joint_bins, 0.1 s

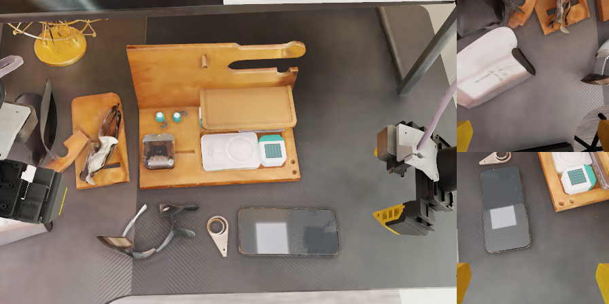R joints -27 88 62 -78 -38 -110, 234 -278 137, 12 63 -77, 98 -19 0, 93. L joints -14 68 65 -76 0 -2, 208 224 182, 20 -4 -98, -21 -98 0, 94. Camera -2 -6 738, 43 -8 -90, -3 -100 7

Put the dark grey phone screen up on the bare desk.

done
